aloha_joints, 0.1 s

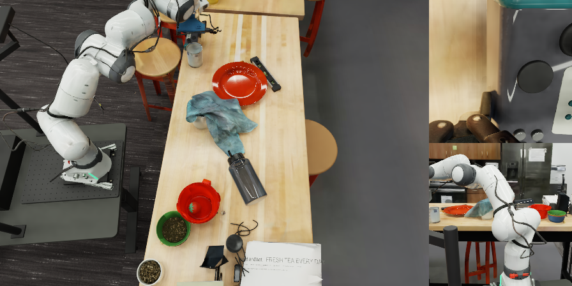R joints 37 42 17 -68 -5 118 -31, 503 605 24, 0 19 -98, -99 15 3, 72. Camera 527 -544 1040, 3 45 -89, 100 -8 0
[0.646, 0.739, 0.298, -1.194, -0.089, 2.063, -0.533, 0.82]

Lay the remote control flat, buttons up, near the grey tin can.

[0.660, 0.761, 0.278, -1.157, -0.118, 2.051, -0.503, 0.37]
